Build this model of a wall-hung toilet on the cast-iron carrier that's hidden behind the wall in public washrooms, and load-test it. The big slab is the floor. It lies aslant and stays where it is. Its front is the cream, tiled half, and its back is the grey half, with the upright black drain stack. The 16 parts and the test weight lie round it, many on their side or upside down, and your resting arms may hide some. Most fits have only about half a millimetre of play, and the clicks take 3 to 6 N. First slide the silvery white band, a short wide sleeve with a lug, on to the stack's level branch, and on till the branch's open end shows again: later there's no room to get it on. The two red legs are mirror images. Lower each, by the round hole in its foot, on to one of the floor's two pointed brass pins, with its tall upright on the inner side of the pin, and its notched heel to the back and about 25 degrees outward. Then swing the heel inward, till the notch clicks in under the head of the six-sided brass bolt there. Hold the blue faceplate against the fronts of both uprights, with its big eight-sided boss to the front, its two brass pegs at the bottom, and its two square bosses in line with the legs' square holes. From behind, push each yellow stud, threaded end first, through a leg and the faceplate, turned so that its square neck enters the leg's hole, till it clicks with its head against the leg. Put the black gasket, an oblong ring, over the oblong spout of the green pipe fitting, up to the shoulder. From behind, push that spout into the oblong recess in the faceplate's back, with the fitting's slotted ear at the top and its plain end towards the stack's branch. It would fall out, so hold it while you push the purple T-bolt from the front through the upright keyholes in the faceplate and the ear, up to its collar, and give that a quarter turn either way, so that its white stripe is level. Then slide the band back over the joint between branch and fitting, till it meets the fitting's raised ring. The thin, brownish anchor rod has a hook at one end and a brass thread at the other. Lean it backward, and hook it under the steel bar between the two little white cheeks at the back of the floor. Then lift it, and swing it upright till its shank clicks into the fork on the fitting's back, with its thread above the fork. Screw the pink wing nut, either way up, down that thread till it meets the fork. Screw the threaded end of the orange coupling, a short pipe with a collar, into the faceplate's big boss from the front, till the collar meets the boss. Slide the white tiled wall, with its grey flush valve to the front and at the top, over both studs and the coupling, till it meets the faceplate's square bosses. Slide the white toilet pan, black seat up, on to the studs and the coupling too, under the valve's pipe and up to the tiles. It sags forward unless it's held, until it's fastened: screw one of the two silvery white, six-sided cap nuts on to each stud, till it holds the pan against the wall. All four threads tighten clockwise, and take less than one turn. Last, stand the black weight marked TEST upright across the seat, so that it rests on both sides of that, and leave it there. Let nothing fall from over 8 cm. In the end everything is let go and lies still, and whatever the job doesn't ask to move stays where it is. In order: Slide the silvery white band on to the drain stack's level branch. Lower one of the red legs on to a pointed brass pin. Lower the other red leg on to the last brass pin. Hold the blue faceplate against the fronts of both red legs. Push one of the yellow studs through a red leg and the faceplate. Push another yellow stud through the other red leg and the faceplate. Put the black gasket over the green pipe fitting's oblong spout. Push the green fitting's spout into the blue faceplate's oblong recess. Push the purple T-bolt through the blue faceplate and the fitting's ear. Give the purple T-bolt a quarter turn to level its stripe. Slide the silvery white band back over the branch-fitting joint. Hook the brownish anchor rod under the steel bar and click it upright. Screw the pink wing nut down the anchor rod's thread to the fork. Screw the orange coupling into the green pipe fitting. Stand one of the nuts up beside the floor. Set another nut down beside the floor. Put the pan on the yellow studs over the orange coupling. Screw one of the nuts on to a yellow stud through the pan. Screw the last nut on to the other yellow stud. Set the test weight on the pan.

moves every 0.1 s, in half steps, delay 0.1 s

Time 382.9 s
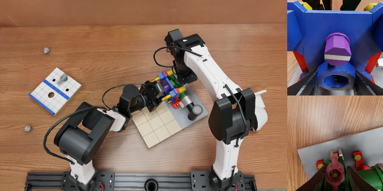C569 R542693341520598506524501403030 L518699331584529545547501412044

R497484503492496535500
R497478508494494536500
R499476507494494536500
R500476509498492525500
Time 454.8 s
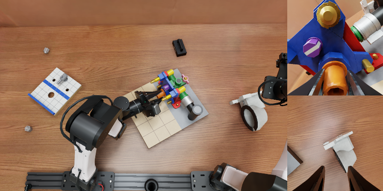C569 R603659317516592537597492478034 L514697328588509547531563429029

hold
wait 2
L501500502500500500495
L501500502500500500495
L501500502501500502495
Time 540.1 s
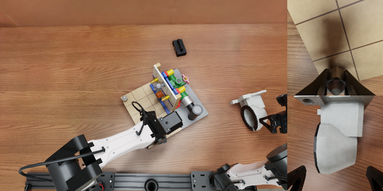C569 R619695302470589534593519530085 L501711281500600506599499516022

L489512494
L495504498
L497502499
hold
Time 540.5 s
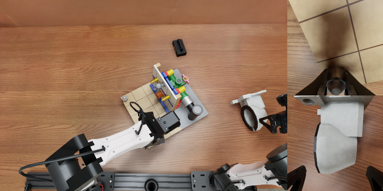C569 R619695302470589534593519530085 L500712281499600504599500516022

hold
hold
hold
L500498500500500500514
L500498500500500500514
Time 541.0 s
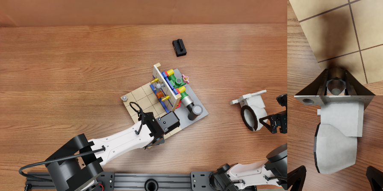C569 R619695302470589534593519530085 L500712280499600503599500516022

L500500500500500500512
hold
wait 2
L501478497
L502460495500502500500
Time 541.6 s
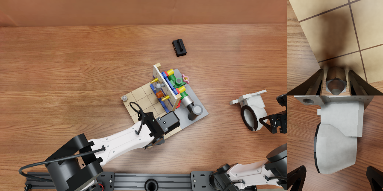C569 R619695302470589534593519530085 L500712280499600503599501516034

L509434496
L524414505505502491500
L528430509508502488500
L526458508507502490500
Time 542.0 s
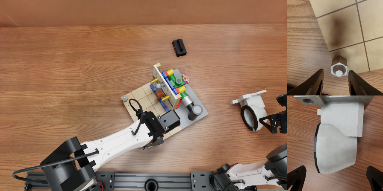C569 R619695302470589534593519530085 L498705279496600501599504516034

L517478503504500494500
L514482502
L515482504
L515482504
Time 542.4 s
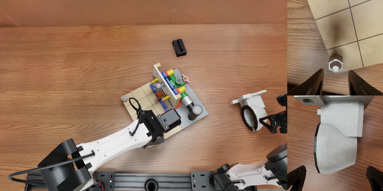C569 R619695302470589534593519530085 L499703280498600502599502516034

L512484503
L509490500
L505492498
L504494498
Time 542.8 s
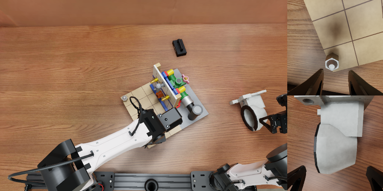C569 R619695302470589534593519530085 L500701280499600503599500516034

hold
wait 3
R498500501497488488500
R496500502494476476500
R492498501490468469500
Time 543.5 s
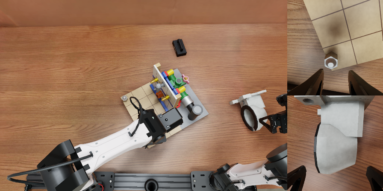C569 R619695302471590533593518532085 L500701280500600503599500516034

R488494499488462464500
R485496496485462463500
R481496497485462463500
R479496496485462463491
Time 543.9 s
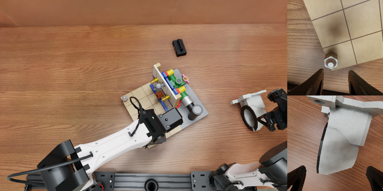C569 R616693305481595526588504548085 L500701280500600503599500516034

R477494497485462461491
R473492499485464461489
R474490501485464461493
R474490501483466462491
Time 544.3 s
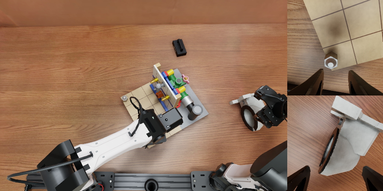C569 R609691307494598519576492565072 L500701280500600503599500516034

R475490503482466460494
R474490505484466459491
R476488504484466459493
R478486505486468458490
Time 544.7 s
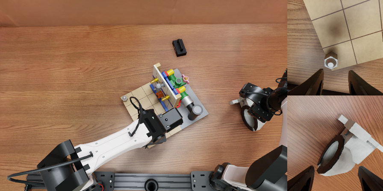C569 R602688310508599514559484579061 L500701280500600503599500516034

R478486505486468458493
R481488506486468458491
R483488506485468456494
R487490506485468456492
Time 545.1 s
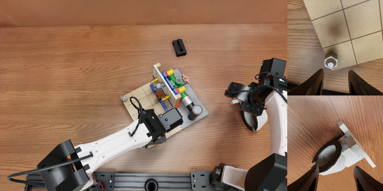C569 R595686314522597513539479590049 L500701280500600503599500516034

R491490509487468456494
R495492509487468456500
R498494510487466456500
R504500509486466454500
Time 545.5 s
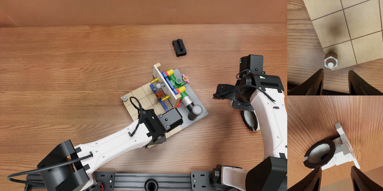C569 R589685317536592514518478596043 L500701280500600503599500516034

R509504509486466454500
R517510508483466453500
R522512505482468455500
R522512501484476464500
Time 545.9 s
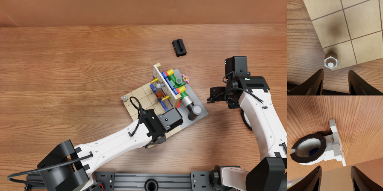C569 R587685320549585520496479598043 L500701280500600503599500516034

R523514496483480468500
R523516498485482472500
R523518498485480472500
R523520496485480472500
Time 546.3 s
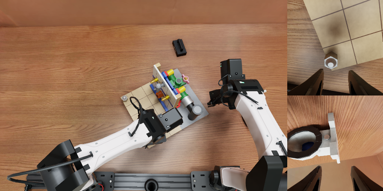C569 R589687321557579523484483597043 L500701280500600503599500516034

R519516494485484476500
R516508491487490482500
R512502492491494484500
R510504493494498487500
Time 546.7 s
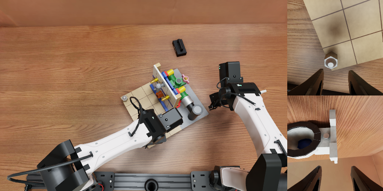C569 R591689321560576524477488596043 L500701280500600503599500516034

R508504494495498489500
R508504494495498489500
R508502494496498491500
R505500498497500493500
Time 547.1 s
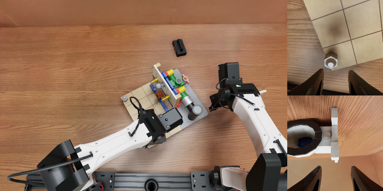C569 R591689321562575524475490596043 L500701280500600503599500516034

hold
hold
hold
hold
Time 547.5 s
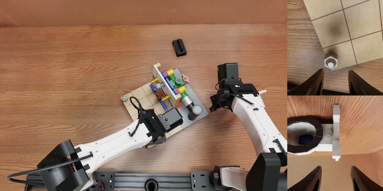C569 R592689321564573523475491596043 L500701280500600503599500516034

hold
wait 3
R511514504
R521528508
R527538507
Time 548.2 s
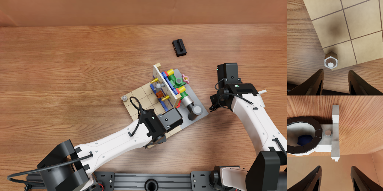C569 R592689322564573525475490596043 L500701280500600503599500516034

R530542498495500502500
R525536497495500504500
R521530497495498504500
R517528499495498504500
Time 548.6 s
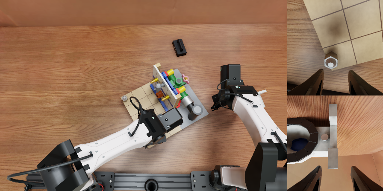C569 R596694323565572525475489596043 L500701280500600503599500516034

R516526497495498504500
R514524498
R514522496
R514522498
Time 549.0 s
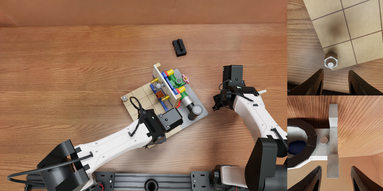C569 R598697324564573524475490596043 L500701280500600503599500516034

R514522496
R511518495497500503494
R506514493497500503494
R505510496
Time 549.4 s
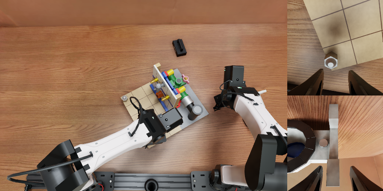C569 R599698325564573524475490596039 L500701280500600503599500516034

R505510496
R505510496
R505508496
R504508494499500503488
R503506497498500501488
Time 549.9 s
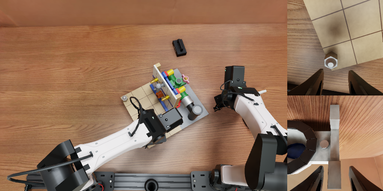C569 R600699324564573524475491596034 L500701280500600503599500516034

R501502497498500501494
hold
hold
hold
R500498500500500500486
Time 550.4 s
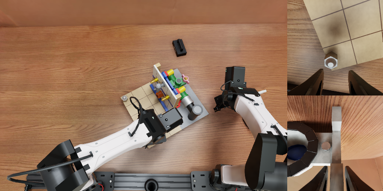C569 R600700324563574523475491596026 L500701280500600503599500516034

R500498500500500500486
R501498502500500500494
hold
hold
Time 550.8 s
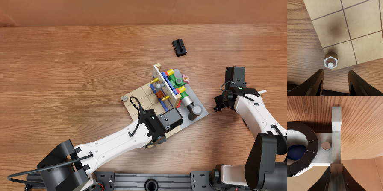C569 R600700324563574523475491596014 L500701280500600503599500516034

hold
R501498502502500499486
R500498500500500500486
R500498500500500500487
hold
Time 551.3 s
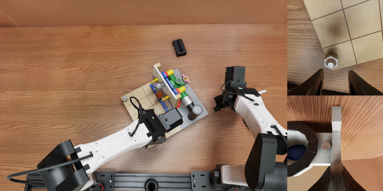C569 R600700324563574523475491596014 L500701280500600503599500516034

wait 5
R501486502
R501474502
R500458504
R501444508505500498490
R503446512509500496490
R507450516513500494490
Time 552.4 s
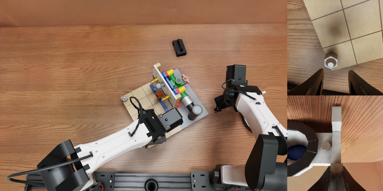C569 R599699322561577519475496597014 L500701280500600503599500516034

R510454517514502492490
R510454517516502491490
R510454517515500489490
R510454517515502489490
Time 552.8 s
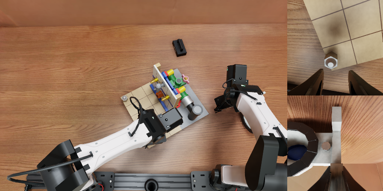C569 R598698322559578519474496597014 L500701280500600503599500516034

R512456517512502488490
R513462514510502489490
R510474508507502490490
R508486503503500492490
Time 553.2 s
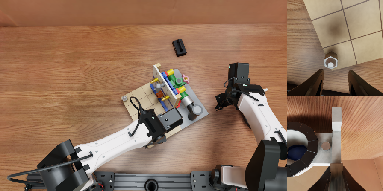C569 R599694323561576523475491596014 L500701280500600503599500516034

R505494502
hold
hold
hold
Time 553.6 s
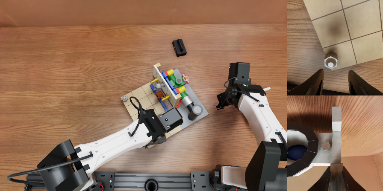C569 R600693324563574523475491596014 L500701280500600503599500516034

hold
hold
R487474495510504507490
R476446491521506512490
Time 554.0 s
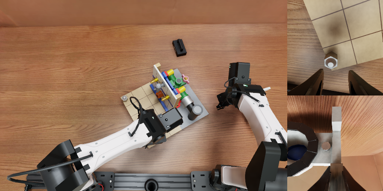C569 R600693324563574524474491596014 L500701280500600503599500516034

R479448492523508512490
R469440503530508517490
R460442503529510524490
R460450498527510525490
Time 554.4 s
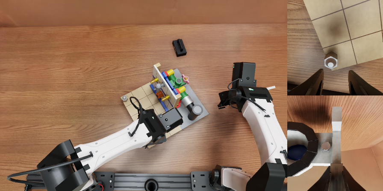C569 R598682321562573529478481596014 L500701280500600503599500516034

R456442505532510527490
R449438503534512531490
R449446503528510529490
R446444507530512532490
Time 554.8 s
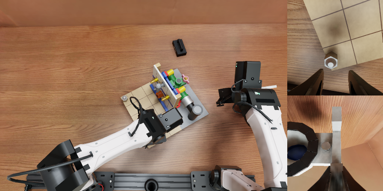C569 R592672320557574537484466593014 L500701280500600503599500516034

R442442507529512535490
R445452505526512534490
R440446508530512537490 L482498499
R434446506529512540490 L462494499
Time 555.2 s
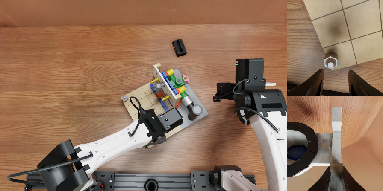C569 R586661319551574544492453588014 L500701280500600504599500516034

R436454505524512539490 L454494496
R432450505525512541490 L440502494498504505500
R427450504524512544490 L436506494496508506500
R432456505522512543490 L440508494494510507500
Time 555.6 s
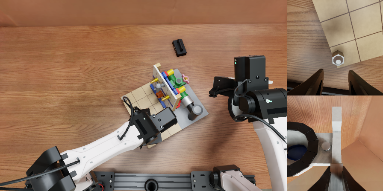C569 R578651318544575550502443582014 L496698280502600505599497516034

R427456504521514546490 L441504496494512507500
R421458501518514549490 L439504497494512507500
R426466505516512545490 L443506495494512507500
R420470508513512549490 L443504495495514504500
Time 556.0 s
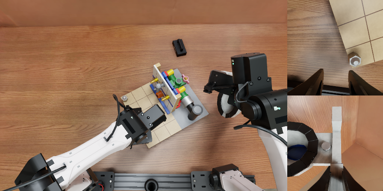C569 R571642317536574556513436576014 L489696280501600505599498513034

R415474506510514551490 L440504494494514505500
R417480505509512549490 L444506492494512505500
R412478505508514551490 L447504493494514505500
R408478500506514552490 L442504493492516506500
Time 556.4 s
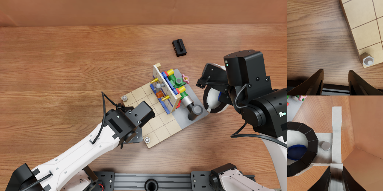C569 R560633316525574563528432568014 L480694281501600505600499508034

R413484502504514549490 L448506493493514503500
R409486502503516551490 L449504494493516503500
R406488496500516553490 L446504492493516503500
R411492497498514549490 L450504492493514503500
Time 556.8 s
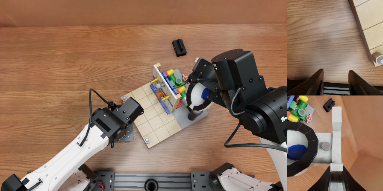C569 R549627314515574566541435564014 L472691282500600505600500503034

R406496496497516552490 L450502492493516503500
R400502493495516553490 L447502495491516504500
R405508493494516549490 L454502495491516504500
R404516491492518550490 L454500496493516503505
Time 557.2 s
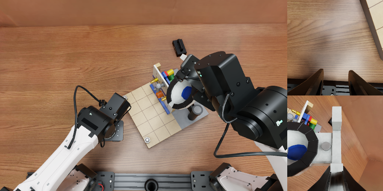C569 R537623312503573568555442560014 L464689282499600504600501499034

R400522488491518552490 L453494499494518501505
R407524489489516549490 L458494499496516500500
R405538488487516550490 L461490502497518499500
R406558486483516549490 L460484505497518497500
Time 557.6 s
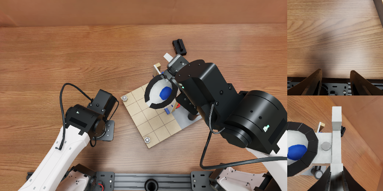C569 R525622310492571570567452557014 L456688282497600502600503494039

R412566485479514545490 L464484508497516497500
R422578478476514544490 L466480511498518496500
R424582477476512548490 L463478510498518496500
R430578477477510546490 L466480511499516498500
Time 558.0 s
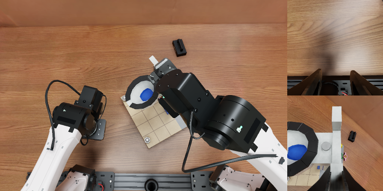C569 R514629310483570569577466554014 L449685283497600501599503489039

R442586474473510547490 L466478513499518498500
R445590476472510550490 L463476515498518496500
R453582478472508545490 L467480515497516497500
R456588476471504537490 L471482518497518497500
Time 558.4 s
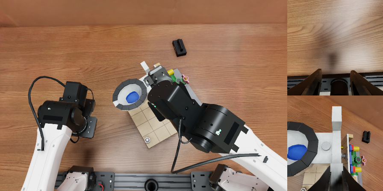C569 R508640310474569568584482550014 L443680285497600501599503485039

R456594476475500531490 L472480517497518497500
R456596476476498529490 L473478519497516497500
R464600479478498523490 L483476525497516497505
R468602484480498520490 L490476531496516495505
